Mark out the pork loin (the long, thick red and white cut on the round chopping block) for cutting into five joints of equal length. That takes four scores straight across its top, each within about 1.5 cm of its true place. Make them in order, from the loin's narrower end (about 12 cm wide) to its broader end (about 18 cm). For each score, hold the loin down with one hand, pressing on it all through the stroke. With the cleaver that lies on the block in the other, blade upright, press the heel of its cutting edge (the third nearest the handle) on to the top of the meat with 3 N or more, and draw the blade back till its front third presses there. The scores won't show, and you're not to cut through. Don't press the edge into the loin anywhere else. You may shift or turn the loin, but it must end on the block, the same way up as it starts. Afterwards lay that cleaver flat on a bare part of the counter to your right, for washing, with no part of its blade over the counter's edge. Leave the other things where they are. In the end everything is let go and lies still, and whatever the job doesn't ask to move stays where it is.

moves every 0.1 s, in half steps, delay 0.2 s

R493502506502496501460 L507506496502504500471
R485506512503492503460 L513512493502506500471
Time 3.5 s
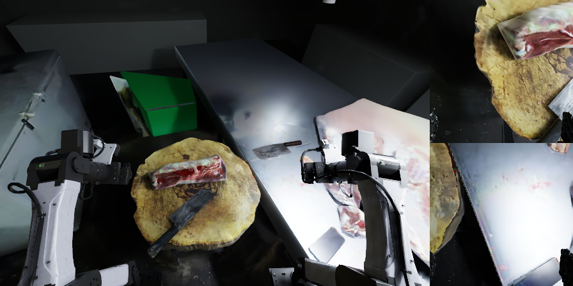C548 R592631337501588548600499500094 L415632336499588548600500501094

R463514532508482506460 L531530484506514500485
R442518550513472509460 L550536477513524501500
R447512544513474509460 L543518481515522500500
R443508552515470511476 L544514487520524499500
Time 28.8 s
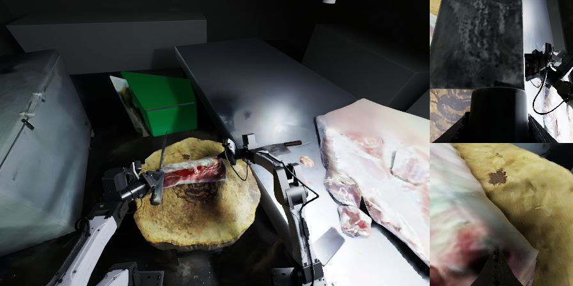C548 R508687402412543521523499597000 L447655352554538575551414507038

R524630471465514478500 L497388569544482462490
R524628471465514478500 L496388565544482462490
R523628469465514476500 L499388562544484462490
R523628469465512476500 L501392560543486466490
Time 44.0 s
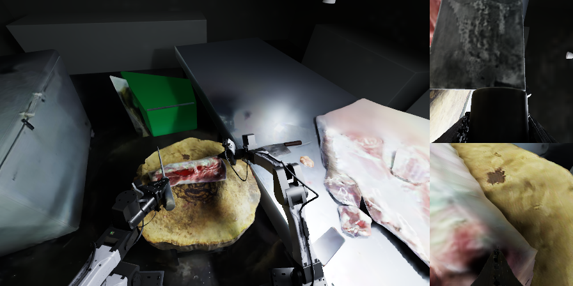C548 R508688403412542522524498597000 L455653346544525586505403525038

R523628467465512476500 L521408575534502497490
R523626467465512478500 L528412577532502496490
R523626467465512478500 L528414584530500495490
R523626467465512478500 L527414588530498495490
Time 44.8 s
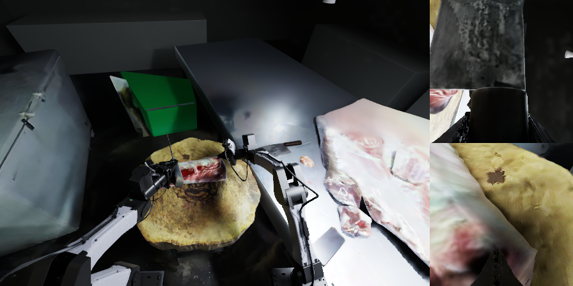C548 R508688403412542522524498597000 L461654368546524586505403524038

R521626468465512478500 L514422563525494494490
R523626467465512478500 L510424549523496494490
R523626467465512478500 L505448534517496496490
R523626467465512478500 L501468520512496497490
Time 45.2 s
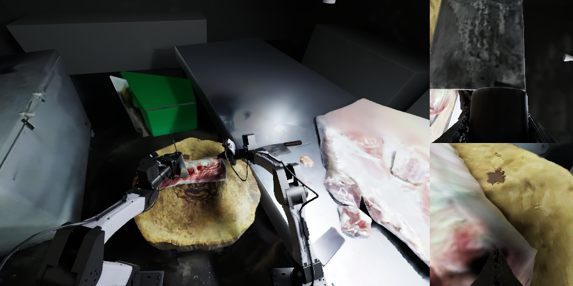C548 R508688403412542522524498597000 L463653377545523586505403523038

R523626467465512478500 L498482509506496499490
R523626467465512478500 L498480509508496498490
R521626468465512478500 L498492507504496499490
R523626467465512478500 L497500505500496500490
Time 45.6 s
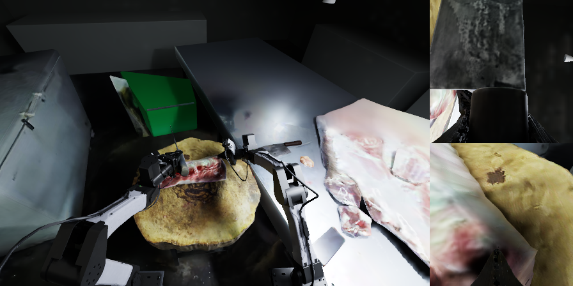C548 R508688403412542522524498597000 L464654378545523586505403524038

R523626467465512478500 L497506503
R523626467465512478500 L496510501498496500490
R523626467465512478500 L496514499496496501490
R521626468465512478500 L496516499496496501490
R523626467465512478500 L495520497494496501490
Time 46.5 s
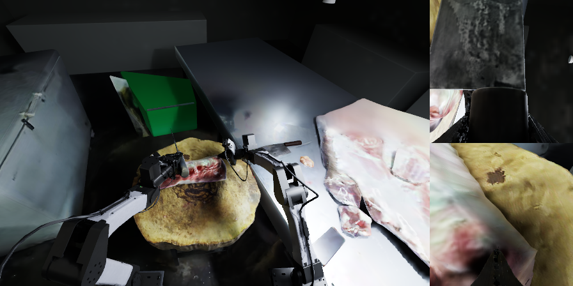C548 R508688403412542522524498597000 L464657377545526585505404527038

R523626467465512478500 L496506501
R523626467465512478500 L494504501
R523626467465512478500 L496502501
R523626467465512478500 L496502501
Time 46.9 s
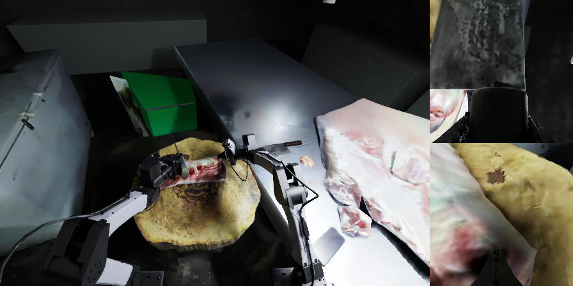C548 R508688403412542522524498597000 L464658377545527585506404528038

R521626468465512478500 L494502501
R521626468465512478500 L497492503513496501490
R523626467465512478500 L498482507525496502490
R523626467465512478500 L497494505528496503490
R523626467465512478500 L498496507528496505490
R523626467465512478500 L497504505524496506490
R523628467465512478500 L499512502520496507490
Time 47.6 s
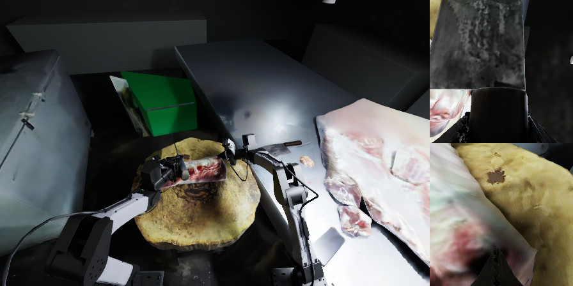C548 R508688403412542522524498597000 L463663377544526586506404526038

R523626467465512478500 L499528496508498508490
R521626468465512478500 L500542492496500507490
R523626467465512478500 L499542490491500506490
R523626467465512478500 L504566476479504507490
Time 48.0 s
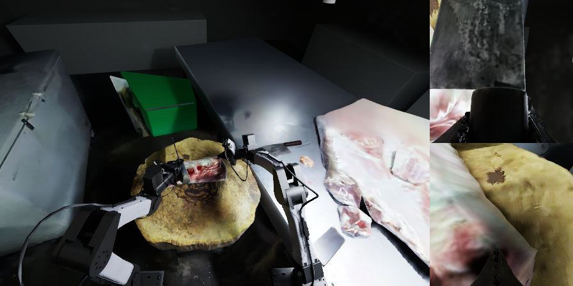C548 R508688403412542522524498597000 L463667376544525586508403524038

R523626467465512478500 L509590461467506506490
R523626467465512478500 L509602454463506507490
R521626468465512478500 L511602439458506506490
R523626467465512478500 L514604424452506508490
R523626467465512478500 L515602412452506506490
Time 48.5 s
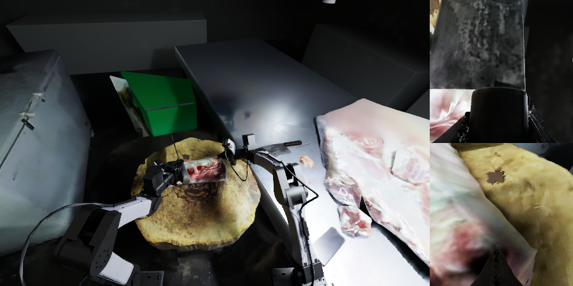C548 R508688403412542522524498597000 L464668376544524587508403523038

R521626468465512478500 L515602405450506507490
R523626467465512478500 L517602403450504505490
R523626467465512478500 L515602403448502505490
R523626467465512478500 L514602400448500505490
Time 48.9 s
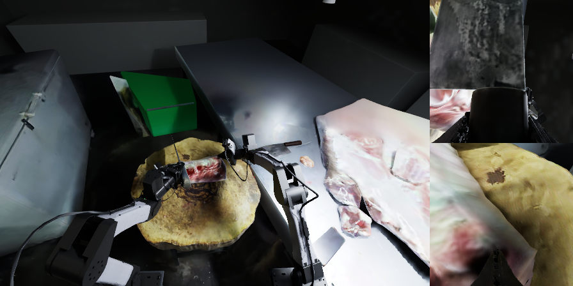C548 R508688403412542522524498597000 L466667369544524586509403523038

R523626467465512478500 L513602398448498505490
R523626467465512478500 L513604396450498507490
R523626467465512478500 L509606397450498507490
R523626467465512478500 L507606397451498508490
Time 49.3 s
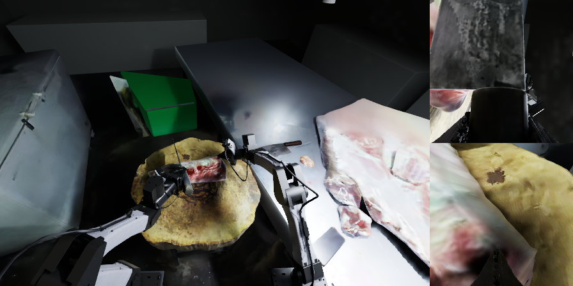C548 R508688403412542522524498597000 L469664360545525586508403523038

R523626467465512478500 L505608400449496511490
R523626467465512478500 L503608400449496511490
R521626468465512478500 L500608403450496513490
R523626467465512478500 L499608405452496512490
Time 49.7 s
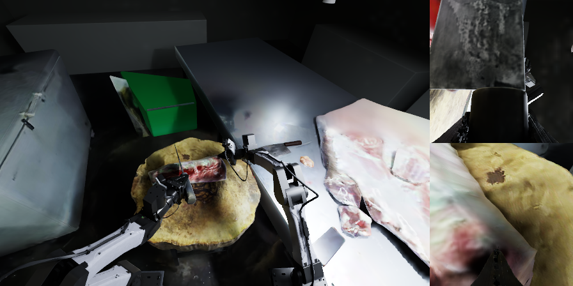C548 R508688403412542522524498597000 L473662350545525586508403523038

R521626468465512478500 L497608408452496514490
R521626468465512478500 L497610414452496514490
R523626467465512478500 L494610421453498516490
R523626467465512478500 L492578446464494511490
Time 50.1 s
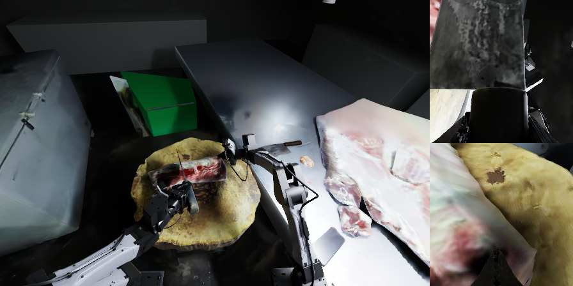C548 R508688403412542522524498597000 L476661340546525585508403524038

R523626467465512478500 L490544468475492506490
R521626468465512478500 L489498488488490501490
R521626468465512478500 L489454505503488495490
R523626467465512478500 L498452523504494499490
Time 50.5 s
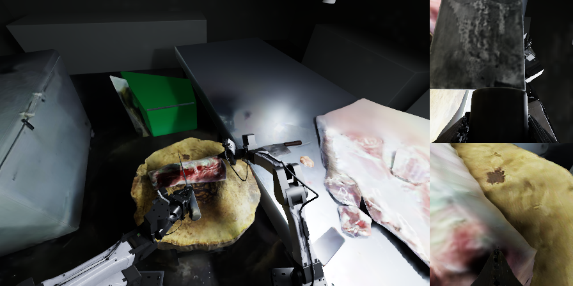C548 R508688403412542522524498597000 L478660336547526585508403525038

R523626467465512478500 L504454538507500502490
R521626468465512478500 L495436561513502501490
R521626468465512478500 L485420578518500499490
R523626467465512478500 L481394594527498493490
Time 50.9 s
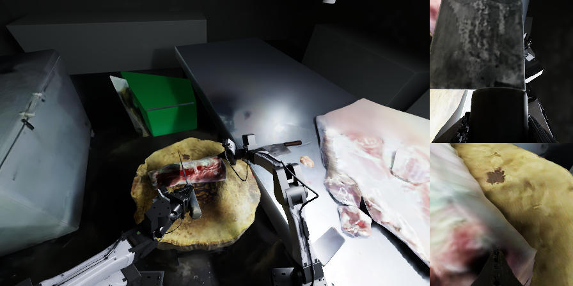C548 R508688403412542522524498597000 L478659339547528584508404527038

R523626467465512478500 L487372602534500489490
R523626467465512478500 L508380603534502489490
R523626467465512478500 L523394599532504490490
R521626468465512478500 L530412579531506490490
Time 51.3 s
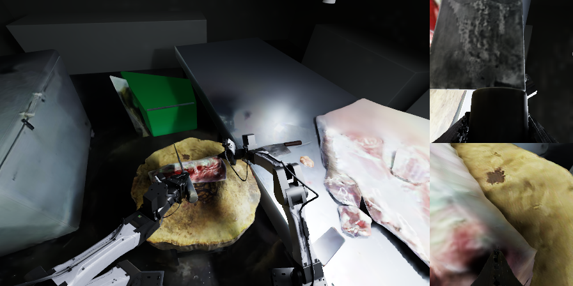C548 R508688403412542522524498597000 L473654355542526587507404526038

R523626467465512478500 L532424578527506491490
R523626467465512478500 L531428583524504490490
R523626467465512478500 L526424586524500490490
R523626467465512478500 L525418589526500487490
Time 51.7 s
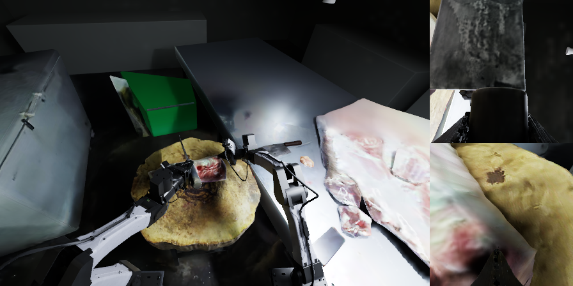C548 R508688403412542522524498597000 L478653365545524586506403524038

R523626467465512478500 L525414591526498487490
R521626468465512478500 L523414581526498487490
R523626467465512478500 L517418566524498488490
R523626467465512478500 L511424553522500488490
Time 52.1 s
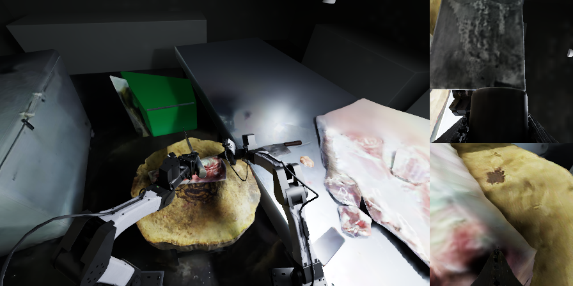C548 R508688403412542522524498597000 L483653379545524586505403524038

R523626467465512478500 L503452534513498493490
R521626468465512478500 L499472521507498494490
R521626468465512478500 L494486510503498497490
R523626467465512478500 L496484507
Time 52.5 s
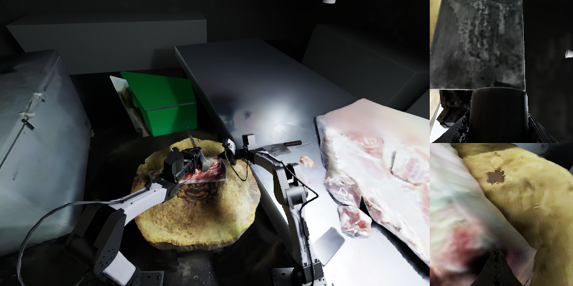C548 R508688403412542522524498597000 L484653383545523586504403524038

R523626467465512478500 L493496506501498498490
R521626468465512478500 L493506504498498500490
R523626467465512478500 L493512504
R521626468465512478500 L492516502496498501490
R521626468465512478500 L492520500494498501490
R523626467465512478500 L489520499494498501490
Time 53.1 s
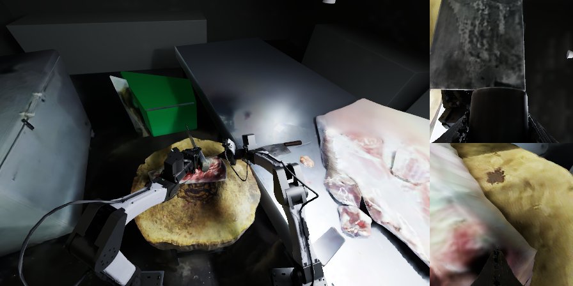C548 R508688403412542522524498597000 L484654383545524586505403524038

R523626467465512478500 L489522499492498502490
R523626467465512478500 L489524499492498502490
R523626467465512478500 L490520501494498501490
R521626468465512478500 L492516500
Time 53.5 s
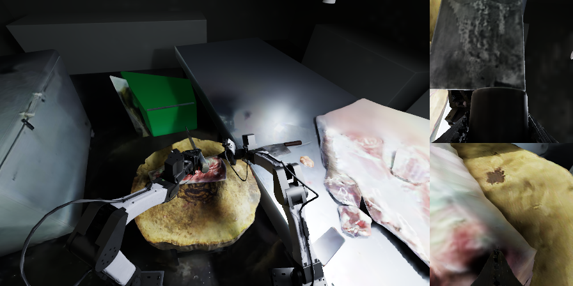C548 R508688403412542522524498597000 L484657382545526585506404527038

R523626467465512478500 L492510502
R523626467465512478500 L492506502
R521626468465512478500 L492504502
R521626468465512478500 L492504502
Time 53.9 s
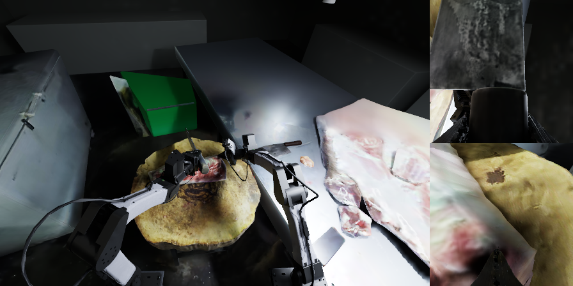C548 R508688403412542522524498597000 L484658382545528585506404528038

R523626467465512478500 L492504502
R523626467465512478500 L492504502
R523626467465512478500 L492504502
R521626468465512478500 L495494503510498499490
R523626467465512478500 L499484504523498500490
R523626467465512478500 L503494503525498502490
R521626468465512478500 L507496504527498501490
R523626467465512478500 L505502503524496504490
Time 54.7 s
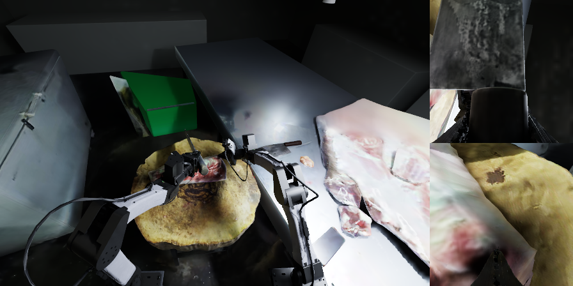C548 R508688403412542522524498597000 L483662382544527585506404528038

R523626467465512478500 L502508501522494505490
R521626468465512478500 L501524498510496508490
R521626468465512478500 L500540494499498511490
R521626468465512478500 L500548492493500512490
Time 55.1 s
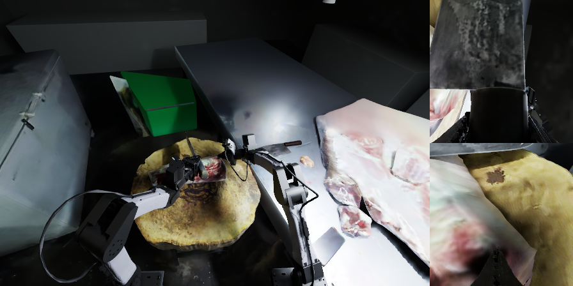C548 R508688403412542522524498597000 L483667381544525586508403524038

R523626467465512478500 L504570476481502513490
R523626467465512478500 L507596461471506516490
R521626468465512478500 L507606455467506517490
R521626468465512478500 L510606442463506518490
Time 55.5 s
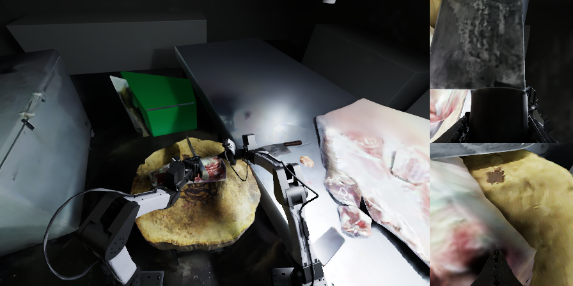C548 R508688403412542522524498597000 L483668381544525586508403524038

R523626467465512478500 L511604429459506517490
R521626468465512478500 L510602417457506517490
R521626468465512478500 L511600404454506516490
R521626468465512478500 L513600398453504516490
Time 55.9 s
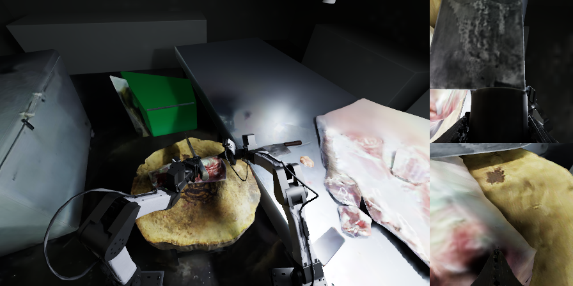C548 R508688403412542522524498597000 L483667380543524587508403523038

R521626468465512478500 L515600397453502516490
R521626468465512478500 L515600395454502516490
R521626468465512478500 L512600394454502516490
R521626468465512478500 L512600392454502516490
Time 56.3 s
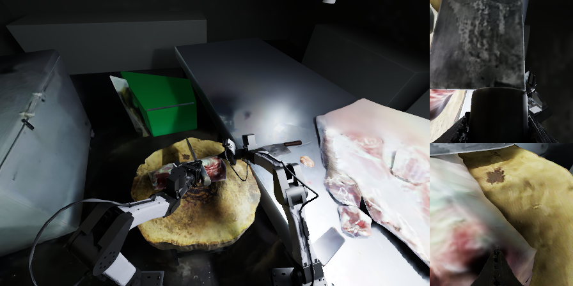C548 R508688403412542522524498597000 L486666371543525587508403524038

R523626467465512478500 L510600392455502518490
R521626468465512478500 L508600393455500518490
R521626468465512478500 L506600395455500518490
R521626468465512478500 L506602395455500520490
